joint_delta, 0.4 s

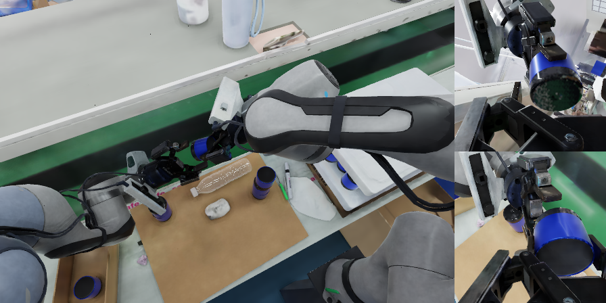R joints 43 -22 -20 -148 47 153 113, 459 -53 297, 29 61 -74, 81 -57 -15, 60. L joints 13 37 -21 -121 -90 75 44, 464 -31 281, -18 -88 44, -41 -34 -85, 88. Camera 138 40 852, 45 -22 -87, -43 -90 0

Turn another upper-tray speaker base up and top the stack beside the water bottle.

R500500500500500500500460 L494477486482470520498499
